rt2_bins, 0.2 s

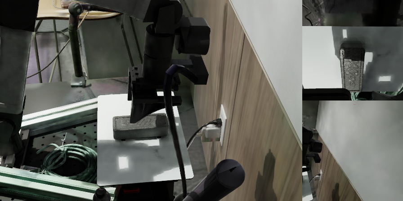R 283 17 132, -9 0 -100, 3 -100 0, 74. Camera 272 -628 674, 6 77 -63, 100 -8 0

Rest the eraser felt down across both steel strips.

0 126 128 138 129 127 128 0
